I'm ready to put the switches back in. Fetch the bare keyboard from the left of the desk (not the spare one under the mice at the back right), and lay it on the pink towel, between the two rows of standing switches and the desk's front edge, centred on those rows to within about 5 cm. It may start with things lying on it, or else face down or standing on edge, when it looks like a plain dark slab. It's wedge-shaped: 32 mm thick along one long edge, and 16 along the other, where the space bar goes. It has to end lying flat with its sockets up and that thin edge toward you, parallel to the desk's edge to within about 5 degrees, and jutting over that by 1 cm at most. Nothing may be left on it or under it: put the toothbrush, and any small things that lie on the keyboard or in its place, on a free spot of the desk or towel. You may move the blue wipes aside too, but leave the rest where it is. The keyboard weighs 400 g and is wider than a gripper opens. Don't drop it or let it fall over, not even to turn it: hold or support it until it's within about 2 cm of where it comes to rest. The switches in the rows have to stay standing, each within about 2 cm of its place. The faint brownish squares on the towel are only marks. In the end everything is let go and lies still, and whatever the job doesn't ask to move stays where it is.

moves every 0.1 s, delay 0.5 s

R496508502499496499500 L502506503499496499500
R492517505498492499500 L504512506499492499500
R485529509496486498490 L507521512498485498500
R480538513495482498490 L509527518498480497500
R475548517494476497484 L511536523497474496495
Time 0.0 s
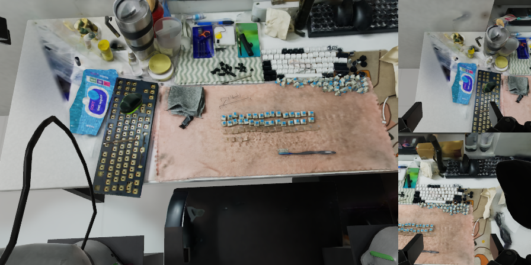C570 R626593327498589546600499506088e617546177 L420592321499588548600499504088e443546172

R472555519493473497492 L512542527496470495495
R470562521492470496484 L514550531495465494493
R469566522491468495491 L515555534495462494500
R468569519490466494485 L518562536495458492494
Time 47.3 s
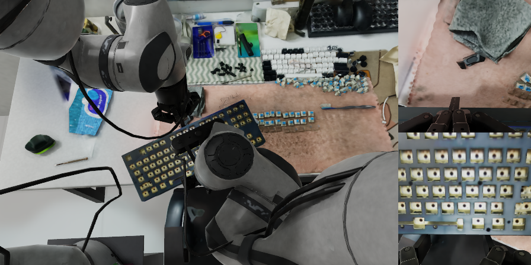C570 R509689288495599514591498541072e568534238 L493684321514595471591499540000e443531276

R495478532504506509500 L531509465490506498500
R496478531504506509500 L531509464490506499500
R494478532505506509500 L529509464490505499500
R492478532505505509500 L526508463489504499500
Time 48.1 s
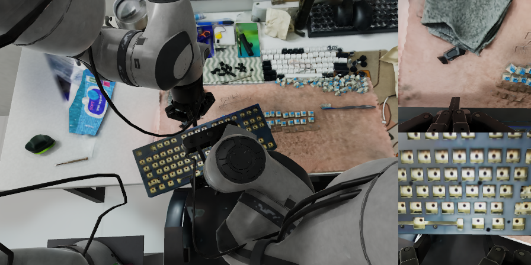C570 R513689288496599515594498535072e570533237 L500684321512595471594499534000e445533278

R488478533505503509500 L520509464490503498500
R488478533504503509500 L520509464490503498500
R488478533504503509500 L520509464490503498500
R488478533504503509500 L520508464490503498500
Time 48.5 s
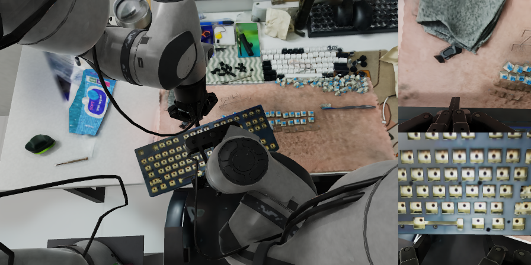C570 R514688287496599515594498534072e570533237 L500684321511595470594499534000e446533278

R488479533504503509500 L520508464490503498500
R488479533504503509500 L520508464490503498500
R488479533504503509500 L520508464490503498500
R497479532504507509500 L532509464490506498500
R507480530504510509500 L544509463489510498500
R518482528504514509500 L558509463489513499500
R525483526504516509500 L566509461488515499500
R519482526504514509500 L557510461488513499500
R521483526504513508500 L556511461488512499500
R523484527504513508500 L557512462488512499500
R519484528504512508500 L551512463488510499500
R524486528504511508500 L555513463488509499500
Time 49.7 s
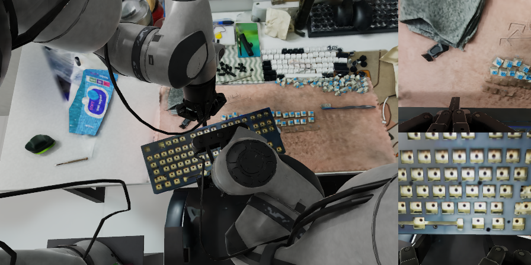C570 R519689286497599515597499526072e572532236 L509684321508595470597500526000e449535280

R528488528505511508500 L557514463488509499500
R524488529505509508500 L550514463489507499500
R528490528505509508500 L553516463489507499500
R527491528504508508500 L552517463489506499500
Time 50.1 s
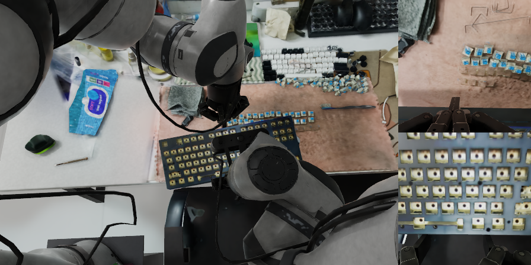C570 R529689285499599516599499515072e575530236 L522685320505595468599500514000e455540284

R524490529504507508500 L547516464489506500500
R521491530504507508500 L543518464489505500500
R517490530504506508500 L538518464489504500500
R514491530505505508500 L534518464489503500500
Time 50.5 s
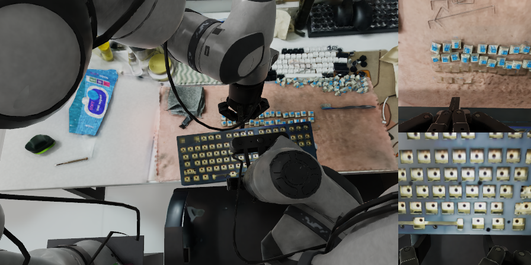C570 R537691284500599516600499509072e576529237 L533686320503595468600499509000e459544287

R511490530505504508500 L530517464489503500500
R506488530505504508500 L524515464489502500500
R504488530505504508500 L521514464490502500500
R502488530505504507500 L520514464490502501500
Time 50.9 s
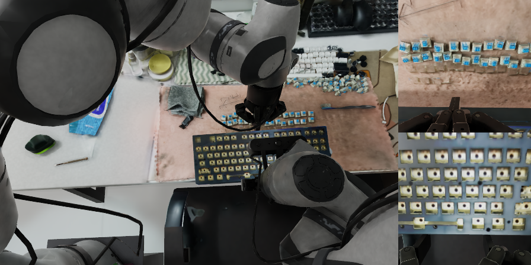C570 R545693283500599516600499505072e577529240 L542688319502594467600499505000e464549290

R502488530505503507500 L520513463490502501500
R503489530505503507500 L520513462490501501500
R503490530505503507500 L520514462490501500500
R501490531506503507500 L518512462490501500500
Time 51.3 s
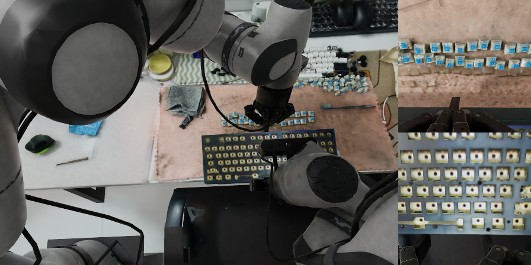C570 R550694283499599516600500504072e577529244 L547690319502594466600499504000e467553291

R499489531506503507500 L516511463490501500500
R497489531506503506500 L514510463491502500500
R496488531505503506500 L513508463491502500500
R495488531505503506500 L513508463491502500500
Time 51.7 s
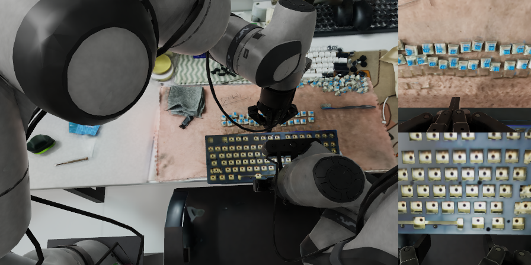C570 R552695283499599516600501504072e577529246 L549692319502594466600499504000e469554292

R495488531505503506500 L512507463491501500500
R495488531505503506500 L512507463490501500500
R495488531505503506500 L512507463490501500500
R495488531505503506500 L512507463490501500500
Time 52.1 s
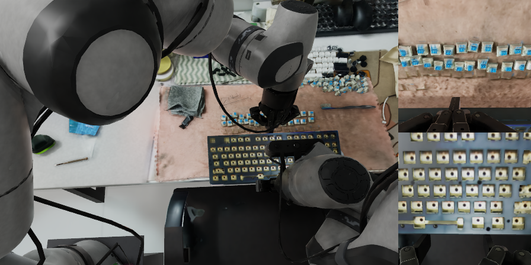C570 R553695283498599516600501504072e577529247 L550693319502594466600499504000e469556293

R495488531505503506500 L512507463490501500500
R495488531505504506500 L512507462490501500500
R495488531506504506500 L512507462490501500500
R495488531506504506500 L512507462490501500500
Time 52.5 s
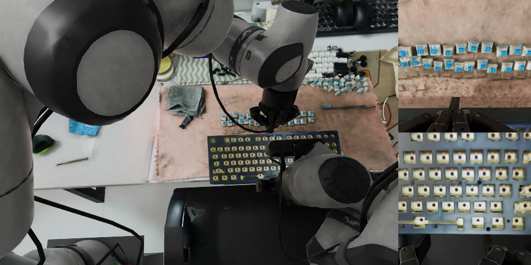C570 R553695283498599516600501504072e577529248 L550693319502594466600499504000e469556293

R494493530505503506500 L512511463491501500500
R494499530505503505500 L512516463491501501500
R494503530505502505500 L513520463491501501500
R494506531505502505500 L513521465491500500500
R494503531506503505500 L514518466491500500500
R494502532506502504500 L514517467491500499500
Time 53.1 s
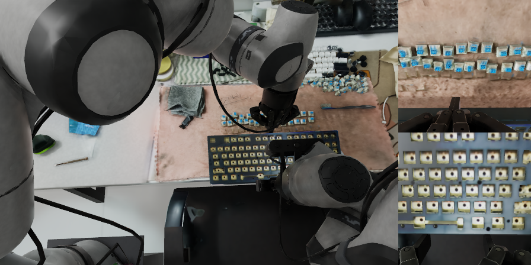C570 R553695283498599516600501503072e576530248 L550693319502594466600499504000e470556293

R494501532505502504500 L514515468492500499500
R493498531505502504500 L514513467492500499500
R493497532505503505500 L515513467493500499500
R493497532505503505500 L515513467493501499500
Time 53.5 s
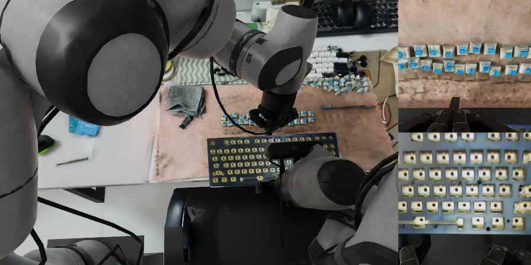C570 R553698282498599516600502505072e573532250 L550696318501594465600501504000e471558293

R494498532505503505500 L516515467493501499500
R494499532505503505500 L516516467493501498500
R494497532505503505500 L516515467492500498500
R493494532505503505500 L515513467492500498500
